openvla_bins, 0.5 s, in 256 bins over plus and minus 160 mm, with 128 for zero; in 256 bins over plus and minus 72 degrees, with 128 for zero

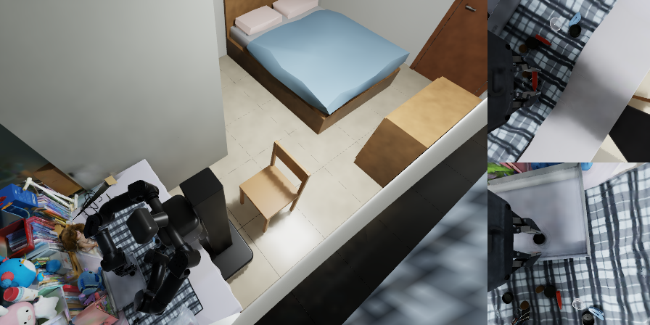R -748 723 1663, 0 51 86, 89 -39 23, 41. L -535 671 1698, 4 47 88, 92 32 -21, 45. Camera 1846, 0 -51 -86

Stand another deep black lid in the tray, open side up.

179 51 162 128 95 73 101 90 192 74 130 172 210 81
